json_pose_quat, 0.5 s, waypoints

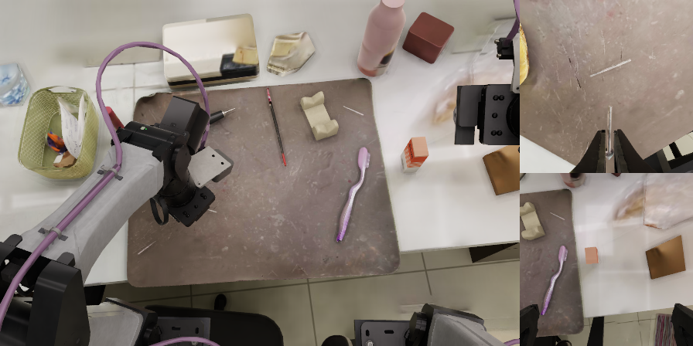R 276 -275 310, 46 -1 -89, -1 -100 1, 90. L 219 161 84, -2 0 -100, -65 -76 1, 5. Camera -3 -5 861, 34 5 -94, 2 -100 -5
{"right": {"position": [0.276, -0.275, 0.310], "rotation": [0.004, 0.972, -0.003, 0.235], "gripper": 0.090}, "left": {"position": [0.219, 0.161, 0.084], "rotation": [0.001, 0.938, -0.345, -0.009], "gripper": 0.005}}

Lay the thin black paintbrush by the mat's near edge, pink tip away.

{"right": {"position": [0.275, -0.275, 0.310]}, "left": {"position": [0.197, 0.066, 0.090], "rotation": [-0.001, 0.640, -0.769, -0.002], "gripper": 0.000}}
